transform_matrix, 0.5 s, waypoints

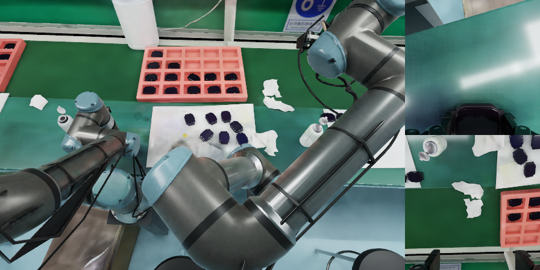R 372 -323 427, 49 -1 -87, 4 100 1, 88. L 236 357 13, 0 0 -100, 29 96 0, 61. Camera -185 -14 930, 47 2 -88, 4 -100 0
right matrix: -0.869 0.035 0.494 0.372 0.034 0.999 -0.011 -0.323 -0.494 0.007 -0.870 0.427; gripper: 0.088
left matrix: -0.956 0.293 0.001 0.236 0.293 0.956 -0.003 0.357 -0.002 -0.003 -1.000 0.013; gripper: 0.061

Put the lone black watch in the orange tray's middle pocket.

left matrix: -0.956 0.293 -0.001 0.236 0.293 0.956 -0.003 0.357 0.000 -0.003 -1.000 0.017; gripper: 0.021
